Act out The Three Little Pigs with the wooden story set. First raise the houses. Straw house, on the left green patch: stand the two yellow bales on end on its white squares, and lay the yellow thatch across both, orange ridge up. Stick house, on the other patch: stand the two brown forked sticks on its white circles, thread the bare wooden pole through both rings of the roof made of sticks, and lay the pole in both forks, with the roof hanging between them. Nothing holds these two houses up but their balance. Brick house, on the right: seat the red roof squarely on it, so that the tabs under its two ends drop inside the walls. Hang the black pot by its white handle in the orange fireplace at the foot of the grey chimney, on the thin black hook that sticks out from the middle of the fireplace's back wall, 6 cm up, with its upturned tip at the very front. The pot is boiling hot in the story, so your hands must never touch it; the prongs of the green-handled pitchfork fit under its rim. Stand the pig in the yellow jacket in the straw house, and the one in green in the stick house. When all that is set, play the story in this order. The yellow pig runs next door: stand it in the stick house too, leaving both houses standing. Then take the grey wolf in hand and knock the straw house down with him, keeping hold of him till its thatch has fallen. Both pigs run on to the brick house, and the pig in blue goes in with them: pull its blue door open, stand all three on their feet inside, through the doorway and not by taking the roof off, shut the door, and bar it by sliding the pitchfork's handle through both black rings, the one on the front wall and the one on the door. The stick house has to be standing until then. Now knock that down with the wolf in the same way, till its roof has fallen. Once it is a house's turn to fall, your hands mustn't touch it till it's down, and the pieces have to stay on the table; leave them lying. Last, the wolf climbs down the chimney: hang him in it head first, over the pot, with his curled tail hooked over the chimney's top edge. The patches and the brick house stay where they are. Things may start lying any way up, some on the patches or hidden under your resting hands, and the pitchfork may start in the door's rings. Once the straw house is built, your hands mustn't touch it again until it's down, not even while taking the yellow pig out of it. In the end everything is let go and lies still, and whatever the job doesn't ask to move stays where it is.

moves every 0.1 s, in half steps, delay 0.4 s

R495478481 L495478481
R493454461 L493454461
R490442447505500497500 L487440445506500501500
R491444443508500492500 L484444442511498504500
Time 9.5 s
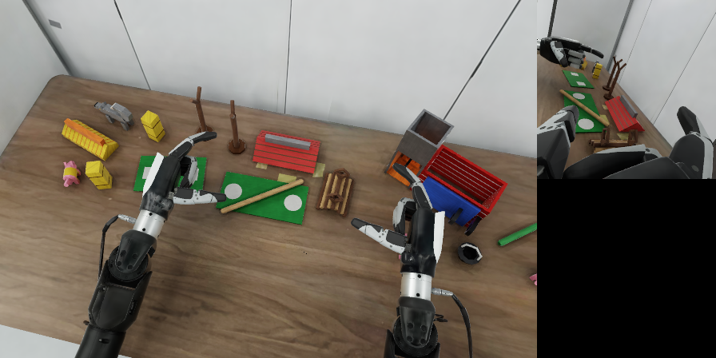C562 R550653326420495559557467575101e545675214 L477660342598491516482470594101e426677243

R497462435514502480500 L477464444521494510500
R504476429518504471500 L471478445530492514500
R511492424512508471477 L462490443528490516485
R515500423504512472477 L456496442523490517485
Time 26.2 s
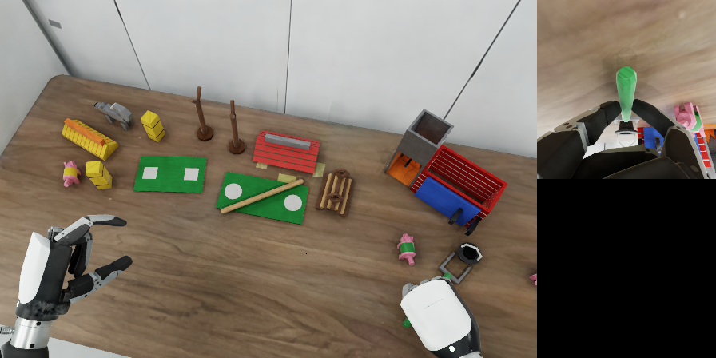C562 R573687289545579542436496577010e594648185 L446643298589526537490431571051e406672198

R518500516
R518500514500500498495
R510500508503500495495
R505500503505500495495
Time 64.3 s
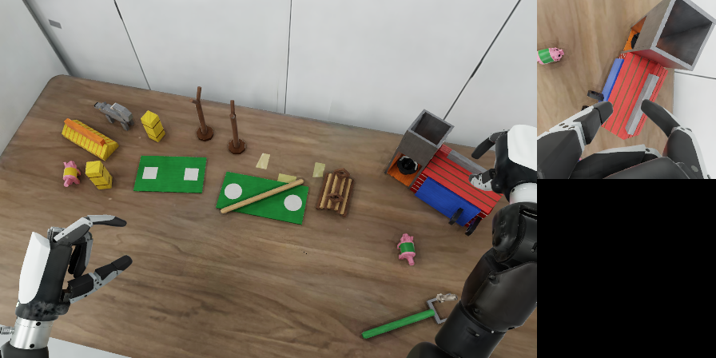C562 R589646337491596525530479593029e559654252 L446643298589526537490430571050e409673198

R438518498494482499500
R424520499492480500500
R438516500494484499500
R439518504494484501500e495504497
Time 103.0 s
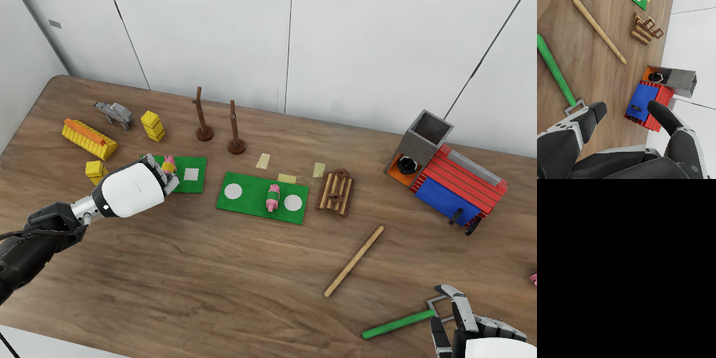C562 R562647278493566574504426567043e558666164 L444679349515567573597476503007e381650261

L503506493502494501498
L503512495
L501516498
L501516498
L501514498
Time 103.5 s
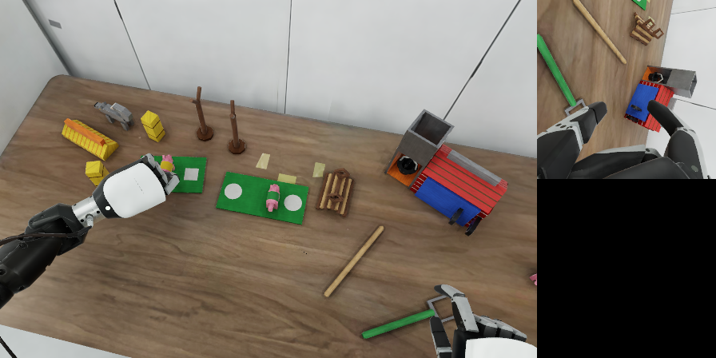C562 R562647278493566574504426567043e558666164 L444680349509566575597478507007e381651260

L503512497
L503508497500500500514
L503504497500500498513
L501502498500500498508
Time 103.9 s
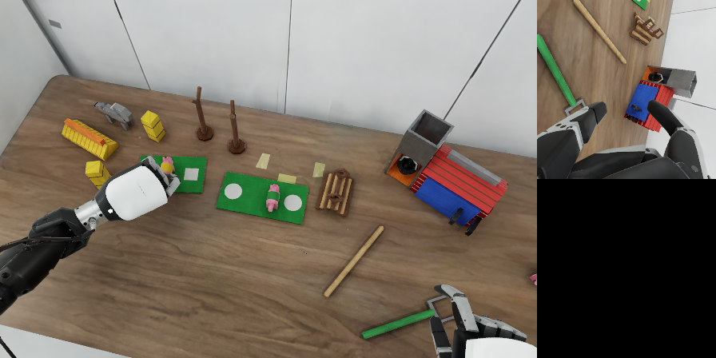C562 R562647278493566574504426567043e558666164 L443682349508565575597478508007e382652259

hold
hold
hold
L501502494500500500524
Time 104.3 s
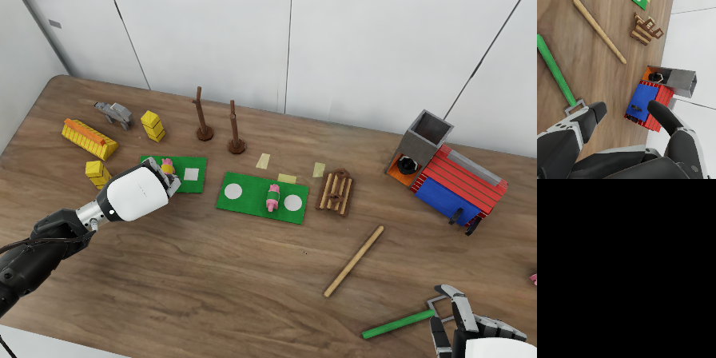C562 R562647278493566574504426567044e558666164 L444682349508565575597478508009e382652259

L500500490500500500524
L500500492500500500514
L499500496
hold
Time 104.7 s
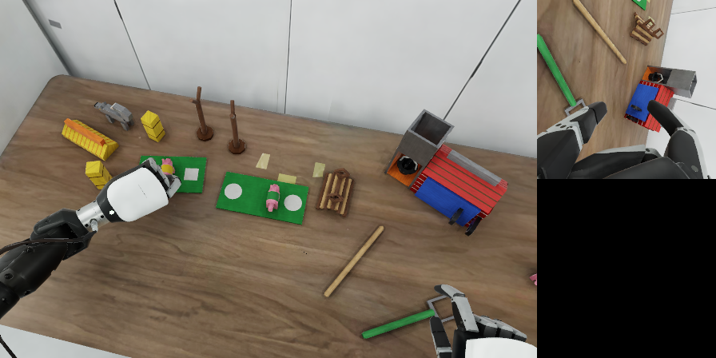C562 R562647278493566574504426567044e558666164 L444683349509565575597478508019e382652259

hold
hold
L497488480
L499474461
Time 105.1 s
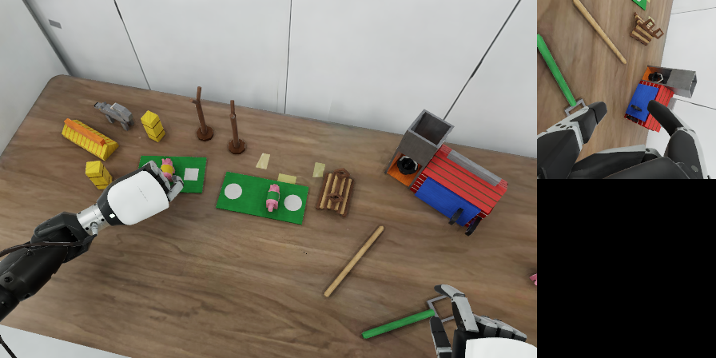C562 R562647278493566574504426567044e558666164 L444683348510565575597477507029e381652257

L499470453498502499500
L496472456495500495500
L495480477485496489500
L496488493476494485500
L494490512474490484500
L492484520473486482500
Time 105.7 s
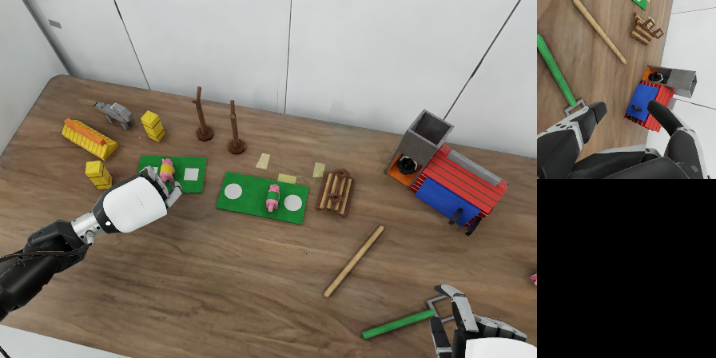C562 R562647278493566574504426567044e558666164 L445678341510566575597476508029e378651254

L493480532475482481505
L493476541476482483505e503484532
L495476548477480483507e507482539
L494478555478478485507
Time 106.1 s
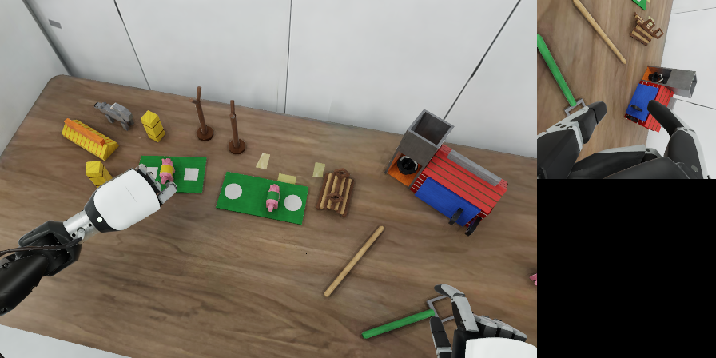C562 R562647278493566574504426567044e558666164 L443677341514578561592467521029e376650253

L491478558478476485508
L492478561478476485507
L493474565479476482508
L493472567479474482507
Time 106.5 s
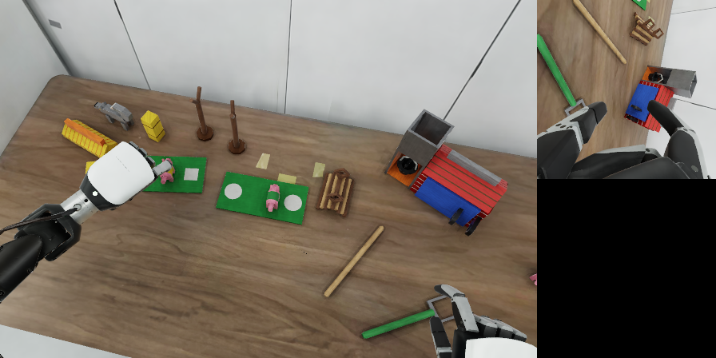C562 R562647278493566574504426567044e558666164 L441674348516586549583462540033e378649258

L491474566477474483509
L495474565477476483507
L493476565476476485508
L494478563476476487507
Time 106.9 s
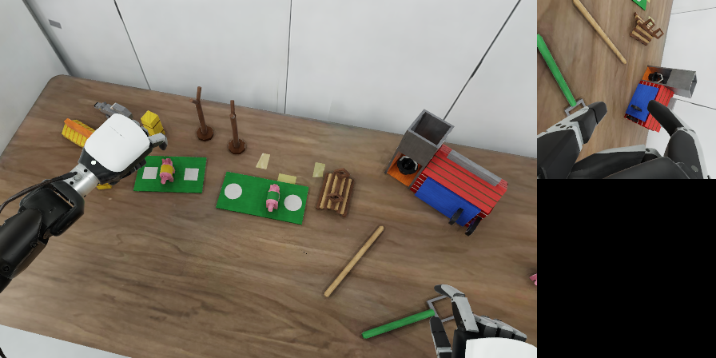C562 R562647278493566574504426567044e558666164 L439672359518591536570462561040e383648266

L500480543486486491505
L500482537486488493500
L498490535480488494500
L496492536481486496500
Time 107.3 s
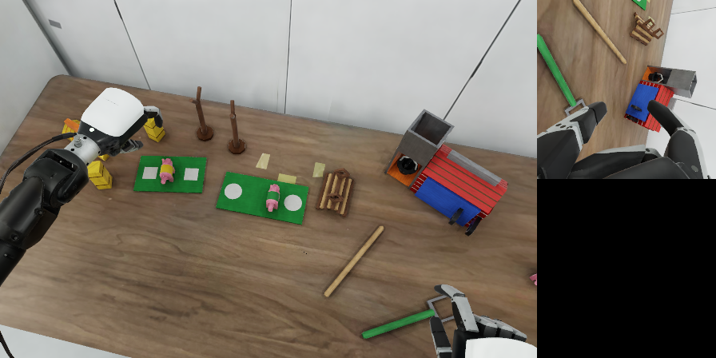C562 R562647278493566574504426567044e558666164 L436669370522595522554469579047e390645275

L499488533484488500500
L502492524484492500500
L503496520484494500500
L502498518486494501500
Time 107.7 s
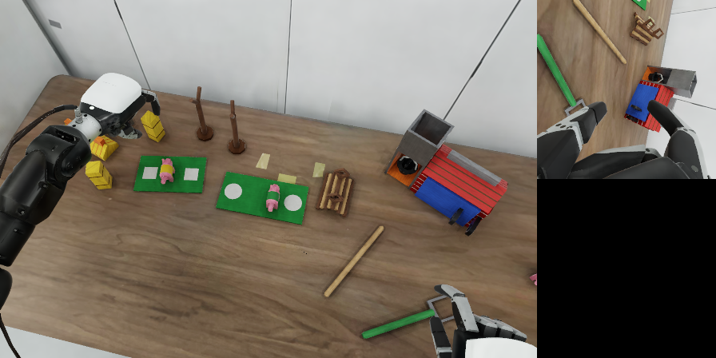C562 R562647278493566574504426567044e558666164 L435669375523597513547478586047e395641281

L503496514490496502500
L505498511488498503500
L503502512482498504500
L502502510486498503500
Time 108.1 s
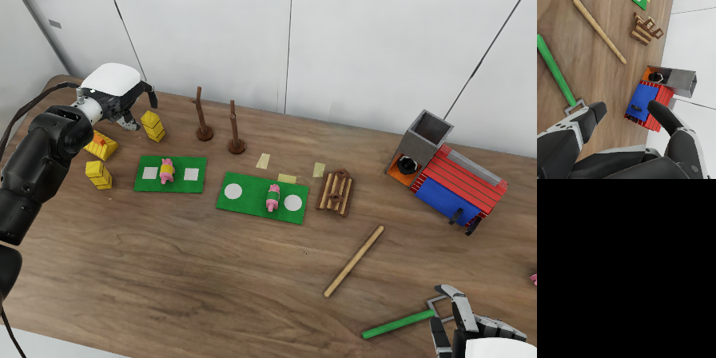C562 R562647278493566574504426567044e558666164 L434669379522598504541488590047e399637287

L508492506
L509492502
L506498501
L504500501
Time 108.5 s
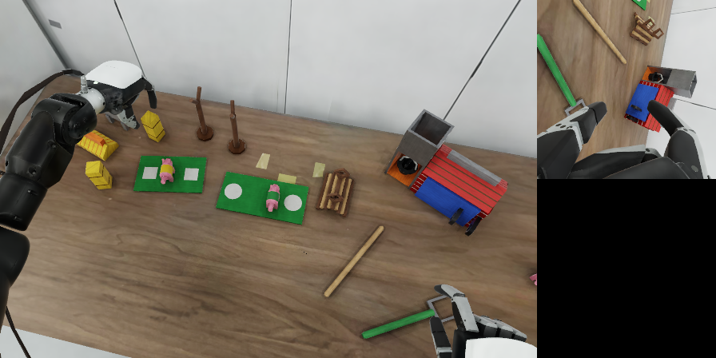C562 R562647278493566574504426567044e558666164 L433671380519598495538497592047e402633290

L504498501
L504498499
hold
hold
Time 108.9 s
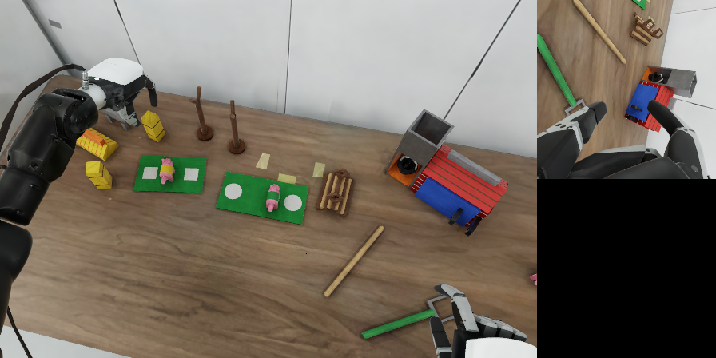C562 R562647278493566574504426567044e558666164 L433670381519598495539498592047e403632291

hold
hold
L500516500
L502530500
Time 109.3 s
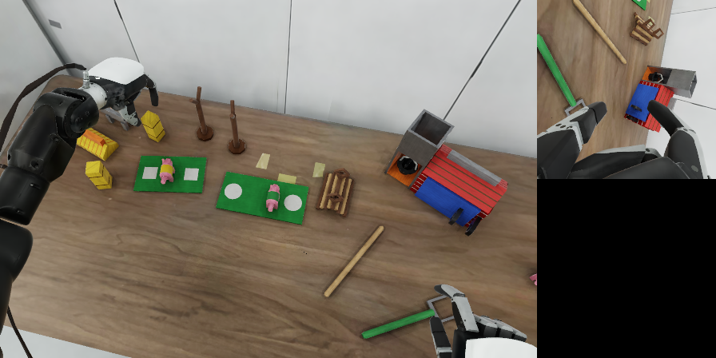C562 R562647278493566574504426567044e558666164 L434670381520598495539497592047e404632291

L502530500
L500530498
L498526500
L498522500
L500520498
L498520499499498502500
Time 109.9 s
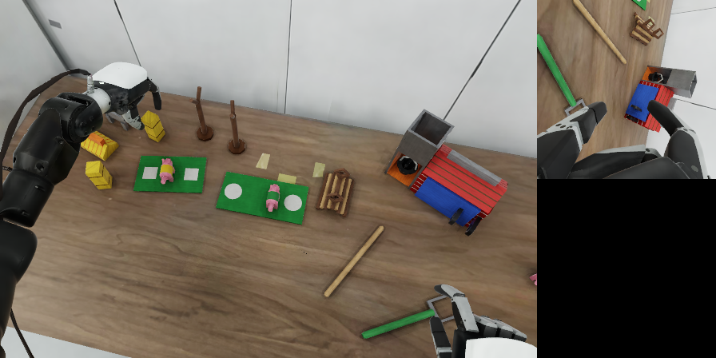C562 R562647278493566574504426567044e558666164 L435674381520598494539497592047e405633291

L498514500
L497510503500498500481
L493506506502500500481
L493504504502500500491
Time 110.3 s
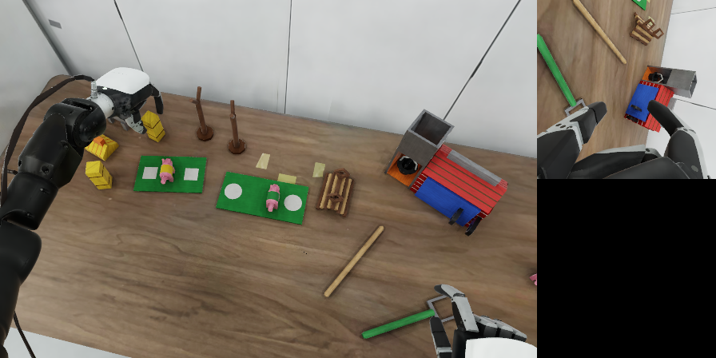C562 R562647278493566574504426567044e558666164 L435678380520598493539498592047e406634291

L494502501
L497502503500498502482
L497500503500498502482
L497500503500500500492
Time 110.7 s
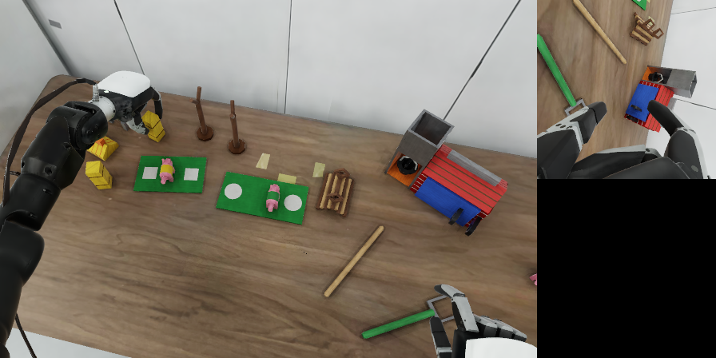C562 R562647278493566574504426567044e558666164 L434679381520598493539498592033e406634291

L496502501500500500492
L496502501500498500492
hold
hold
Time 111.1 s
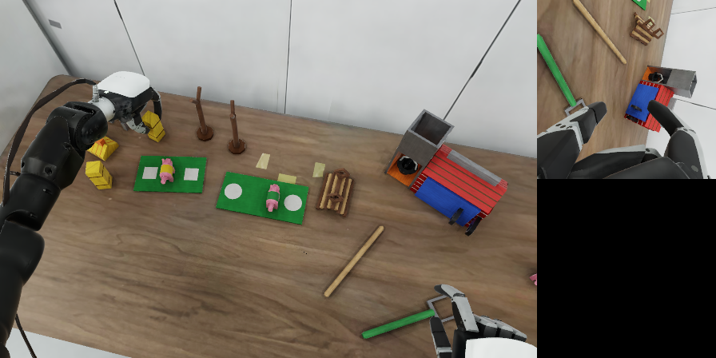C562 R562647278493566574504426567044e558666164 L434679381520598493539498592027e406634291

hold
hold
L500480500
L498460500
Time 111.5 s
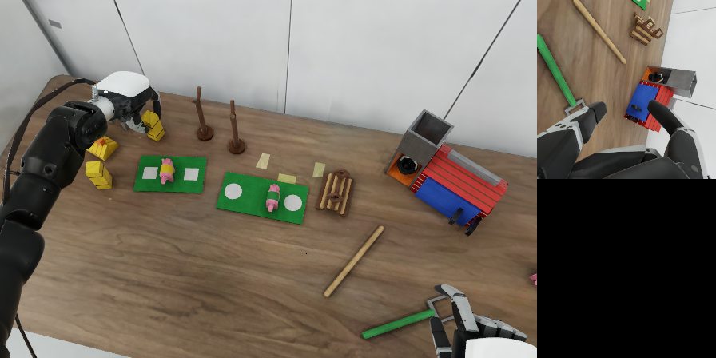C562 R562647278493566574504426567044e558666164 L434679381520598493539498592027e406634291

L500454498501498498490
L498450499505492495490
L499466469501484494490
L498484437495478495490
L497498443495484497490
L499506441498486500490
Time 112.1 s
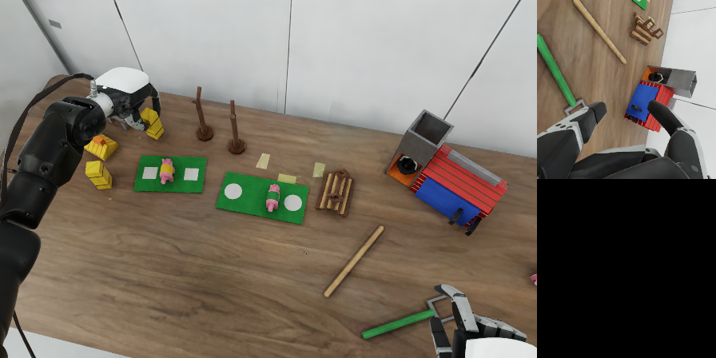C562 R562647278493566574504426567044e558666164 L434673381520598495537497593027e404635290

L496508439497482503490e500552463
L500506438497484503490e522564462
L509508451495488497490
L517512459499488494490
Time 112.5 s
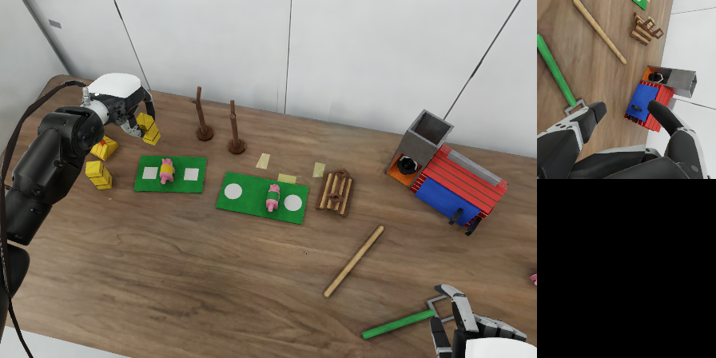C562 R562647278493566574504426567044e558666164 L434671371522597495524499597027e401641285

L509508467501486498490
L514510470501486496490
L515512474499490496490e548540477
L513508478499492496490
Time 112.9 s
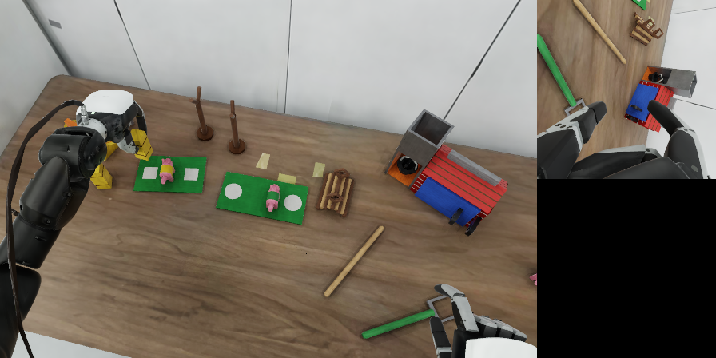C562 R562647278493566574504426567044e558666164 L432672361518598498511500599027e405651278

L510506483499494496490
L507506488501492498490
L506508488503486497490e551528480
L511512485503484495490e561530478
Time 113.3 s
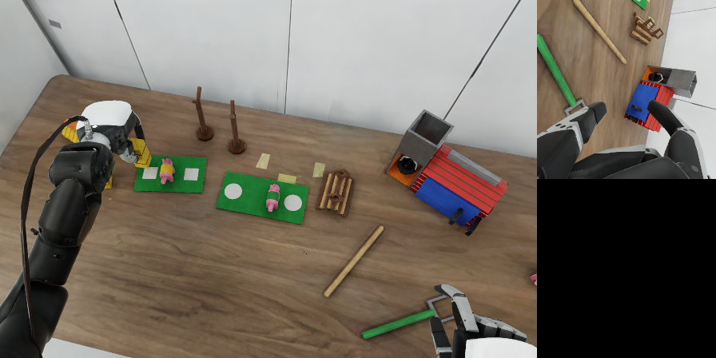C562 R562647278493566574504426567044e558666164 L433674357519598499503500600027e412657275

L518512488501494494490
L513506493
L504500499e512502499
Le510502500
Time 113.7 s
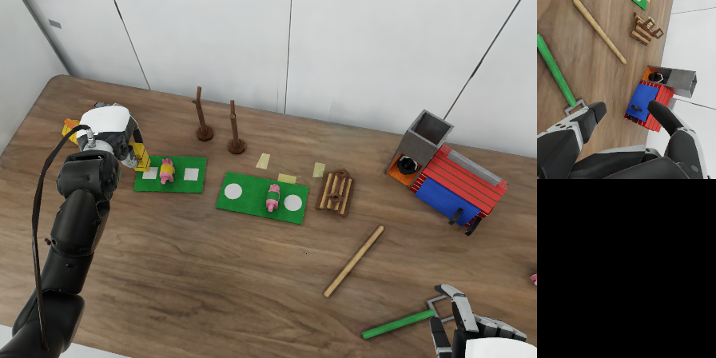C562 R562647278493566574504426567044e558666164 L433674356518598504494497600027e417660272

hold
hold
hold
hold
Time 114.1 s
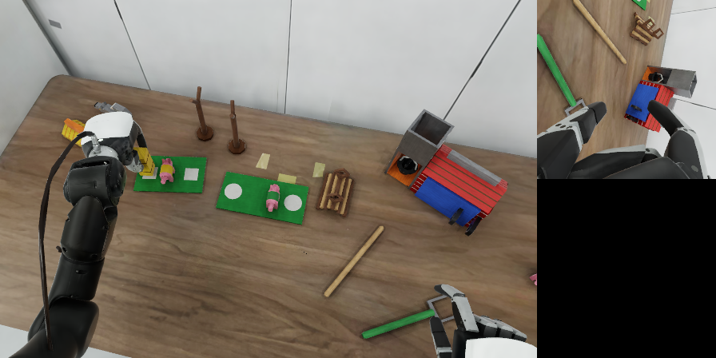C562 R562647278493566574504426567044e558666164 L434675355520598503494498600027e421663271

L500506500498500499490
L502512500
L502516500497500497490e529508491
L502514501e537510491
L504512501499500494490
L502506500499500496514
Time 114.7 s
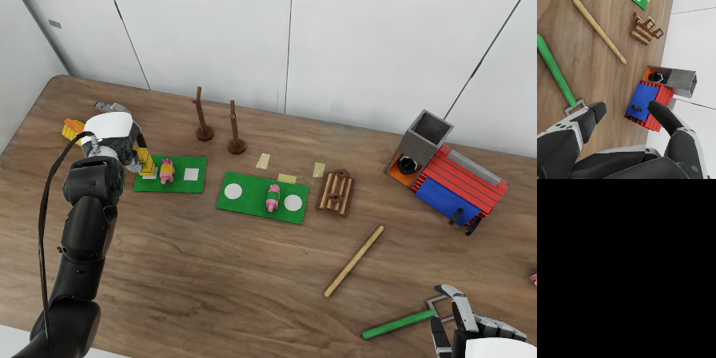C562 R562647278493566574504426567044e558666164 L434676355520598503494499600027e422663270

L498502500500500498511e512502497
L500502500500500500506e512502497
hold
hold
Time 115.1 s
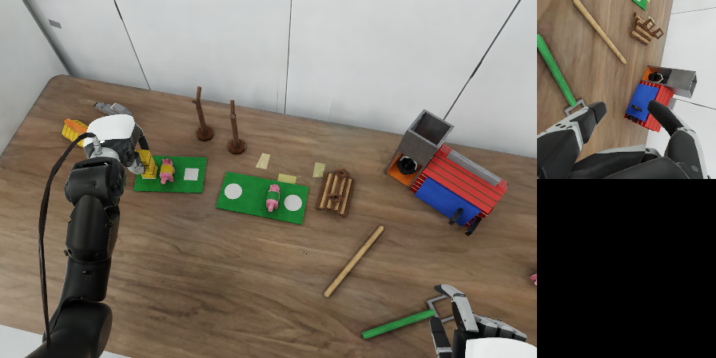C562 R562647278493566574504426567044e558666164 L435678355522597502495500600027e426664270

hold
L502494501500500500523
L506490501500500500523
L504492501500500500514e523500503
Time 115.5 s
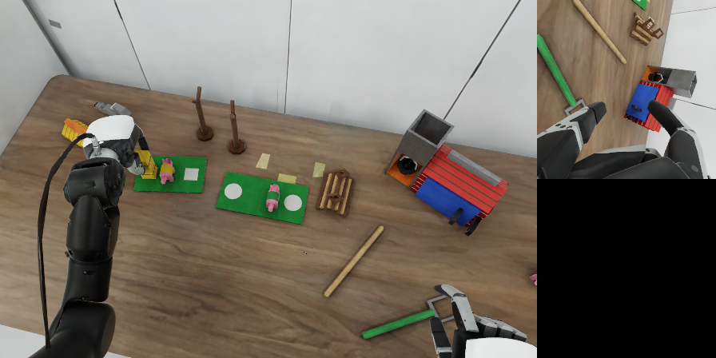C562 R562647278493566574504426567044e558666164 L435678355523597501495500600028e427664270

L504496501500500500505e523500501
L506500499
hold
hold
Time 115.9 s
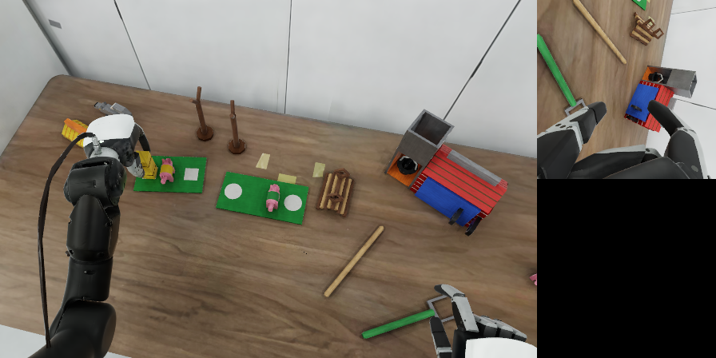C562 R562647278493566574504426567044e558666164 L435677355522598502495499600047e428664270

hold
hold
hold
L498476500
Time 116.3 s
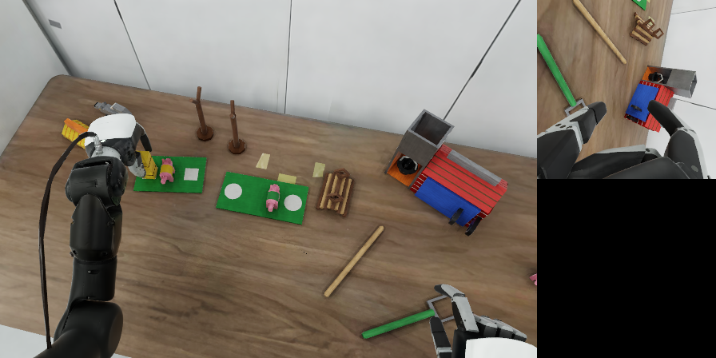C562 R562647278493566574504426567044e558666164 L436677355523597502495499600047e430664270

L498452500
L495438505506502499500
L491438506510504498500e522488515
L467456497519506495500e506510488
L448470489529506491500
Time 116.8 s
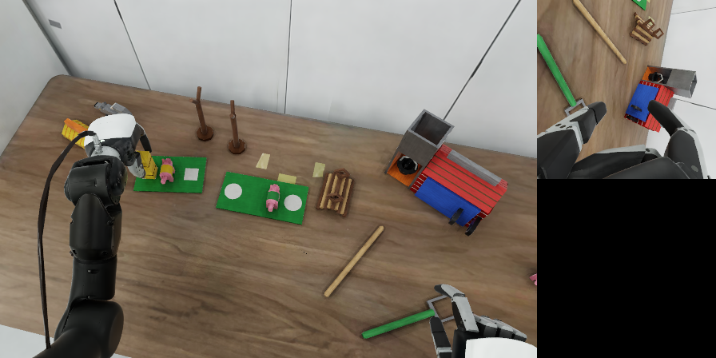C562 R562647278493566574504426567044e558666164 L436675354523597500495502600047e431663271

L427494478518502498500
L413516471501496506500
L424516474497496507500
L442510481497498505500
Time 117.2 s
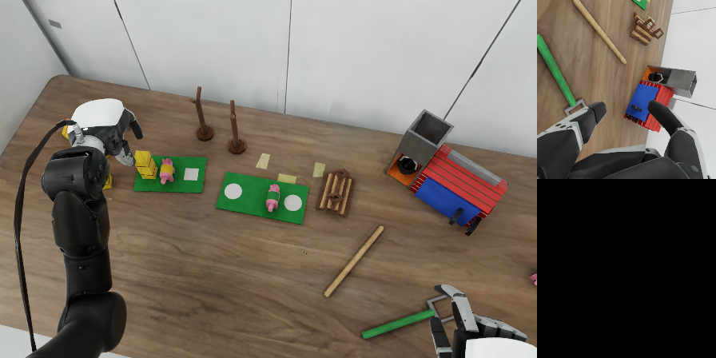C562 R562647278493566574504426567044e558666164 L431664354527596512501487599047e429663271

L464508486
L471510490497498503500
L476514493497500503500
L476516493495500503500e467500491
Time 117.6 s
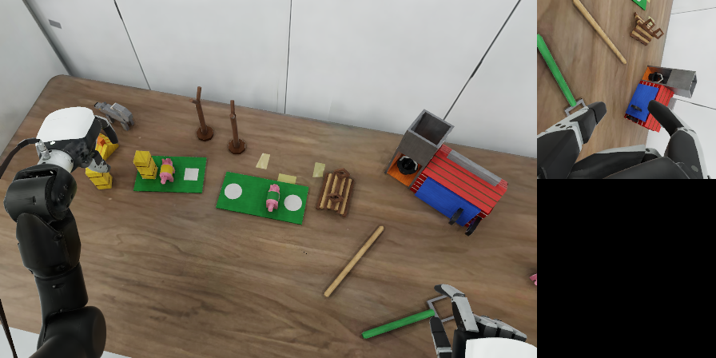C562 R562647278493566574504426567044e558666164 L420666351524596513500487599047e423666267

L478516493495498503500e467500491
L478512495
L485512495497500503500
L485512495
